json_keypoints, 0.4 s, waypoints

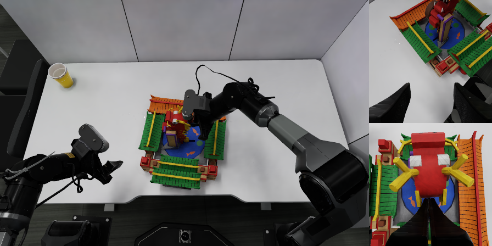R 314 -14 180, 6 50 -87, 99 -11 0, 0. L 197 213 213, 40 -41 -82, -71 -71 1, 59. Camera 2 -5 852, 42 2 -91, 1 -100 -2
{"right": {"points": [307.6, -73.3, 284.3, 304.5, -12.6, 180.4, 324.4, -14.8, 180.4]}, "left": {"points": [148.3, 262.7, 311.4, 168.7, 185.5, 213.6, 224.4, 241.2, 212.9]}}

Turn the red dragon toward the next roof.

{"right": {"points": [307.6, -73.3, 284.2, 304.5, -12.7, 180.3, 324.4, -14.9, 180.3]}, "left": {"points": [148.5, 262.9, 311.4, 168.6, 185.4, 213.6, 224.8, 241.6, 212.9]}}
